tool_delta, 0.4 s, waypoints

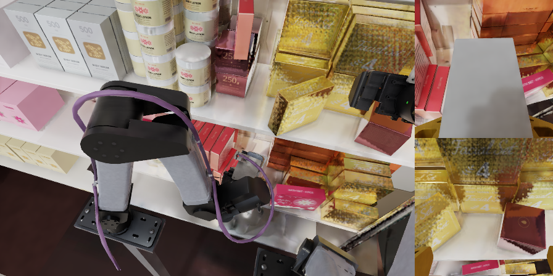R 333 294 334, 26 53 81, 95 -1 -30, 93. L 121 599 337, 49 50 72, 85 -10 -51, 45. Camera 498, 0 78 62, 100 0 0

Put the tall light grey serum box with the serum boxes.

R500500500500500500500 L579391383514490506480
